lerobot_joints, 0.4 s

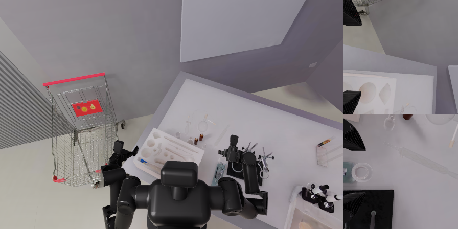R joints 5 -35 -15 -115 -116 73 -83, 362 -361 156, 34 -9 -93, -26 -97 0, 73. L joints 21 15 30 -154 1 73 -42, 381 335 281, 80 -20 -57, -26 -97 -2, 105. Camera -127 19 1478, 53 2 -85, 2 -100 -1
{"right_j1.pos": 5.0, "right_j2.pos": -35.1, "right_j3.pos": -15.1, "right_j4.pos": -114.5, "right_j5.pos": -116.2, "right_j6.pos": 72.8, "right_j7.pos": -83.3, "right_grip.pos": 69, "left_j1.pos": 21.3, "left_j2.pos": 14.9, "left_j3.pos": 30.0, "left_j4.pos": -154.0, "left_j5.pos": 1.3, "left_j6.pos": 72.7, "left_j7.pos": -41.8, "left_grip.pos": 100}

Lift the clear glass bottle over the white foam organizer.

{"right_j1.pos": 6.5, "right_j2.pos": -33.9, "right_j3.pos": -10.1, "right_j4.pos": -113.6, "right_j5.pos": -94.1, "right_j6.pos": 69.9, "right_j7.pos": -67.1, "right_grip.pos": 59, "left_j1.pos": 21.3, "left_j2.pos": 14.9, "left_j3.pos": 30.0, "left_j4.pos": -154.0, "left_j5.pos": 1.3, "left_j6.pos": 72.7, "left_j7.pos": -41.8, "left_grip.pos": 100}
